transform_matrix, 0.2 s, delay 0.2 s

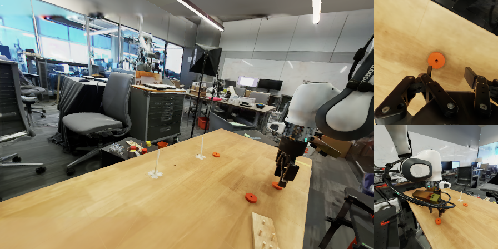R 411 3 47, -1 0 -100, -42 91 0, 60. Camera 363 607 359, 63 -71 -30, -71 -69 13
matrix: -0.906 -0.423 -0.006 0.411 -0.423 0.906 -0.003 0.003 0.007 0.000 -1.000 0.047; gripper: 0.060

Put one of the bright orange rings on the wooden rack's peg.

matrix: -0.906 -0.422 -0.005 0.417 -0.422 0.906 -0.002 -0.016 0.005 0.000 -1.000 0.031
